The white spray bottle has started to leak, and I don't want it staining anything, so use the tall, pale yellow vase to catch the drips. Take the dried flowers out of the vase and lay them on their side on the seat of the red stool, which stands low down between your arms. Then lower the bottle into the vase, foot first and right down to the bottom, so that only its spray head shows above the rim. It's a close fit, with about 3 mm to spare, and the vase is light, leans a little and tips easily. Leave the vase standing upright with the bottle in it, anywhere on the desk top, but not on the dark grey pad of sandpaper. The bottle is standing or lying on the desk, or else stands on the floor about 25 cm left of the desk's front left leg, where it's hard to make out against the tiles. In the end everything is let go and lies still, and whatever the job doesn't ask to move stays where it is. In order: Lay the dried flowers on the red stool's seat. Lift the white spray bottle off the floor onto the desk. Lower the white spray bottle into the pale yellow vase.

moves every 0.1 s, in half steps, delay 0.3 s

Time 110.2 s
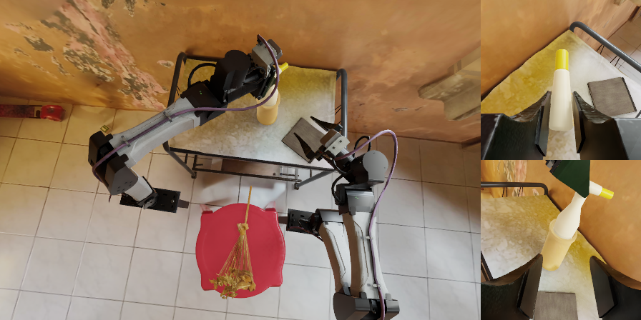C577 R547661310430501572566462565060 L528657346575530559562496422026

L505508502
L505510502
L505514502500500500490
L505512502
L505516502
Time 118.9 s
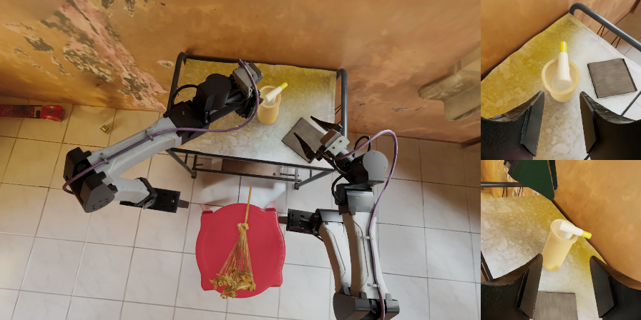C577 R547661310430501572566462565060 L516663335575532559562497422044

hold
hold
hold
hold
hold
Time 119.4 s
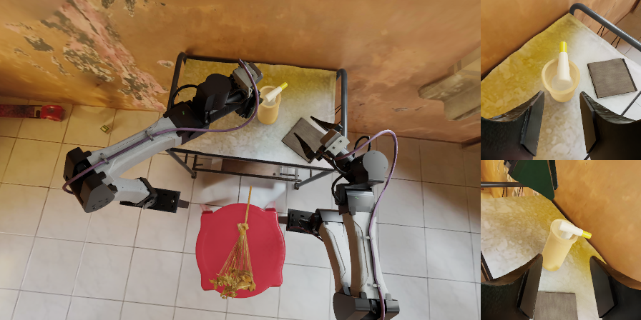C577 R547661310430501572566462565060 L516663335575532559562497422044

done
